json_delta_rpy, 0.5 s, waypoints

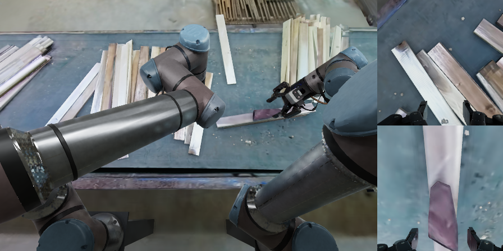R 485 -347 75, -7 50 -87, -99 -14 0, 72. L 462 -11 140, 0 0 -100, 70 72 -1, 54. Camera 71 -3 767, 43 1 -90, 1 -100 -1

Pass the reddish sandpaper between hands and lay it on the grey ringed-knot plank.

{"right": {"position": {"x": 0.5, "y": 0.0, "z": 36.9}, "rotation": {"roll": -0.1, "pitch": -0.1, "yaw": 0.0}}, "left": {"position": {"x": -0.1, "y": 0.1, "z": 0.0}}}
